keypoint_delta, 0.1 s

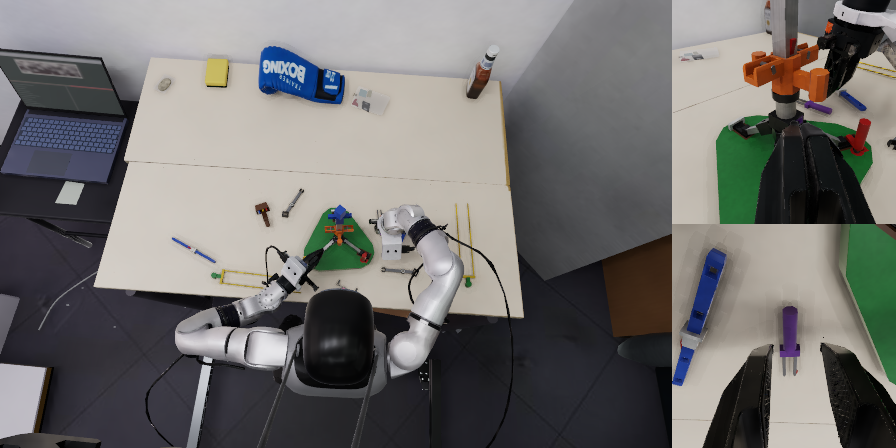R 148 1022 344, -2 98 17, -100 -1 -6, 27. L -27 956 260, 70 10 71, 72 0 -70, 0. Camera 1079, 1 94 33, 100 -1 0

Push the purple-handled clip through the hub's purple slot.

R502503500497500499506501500 L500500500500500500500500500
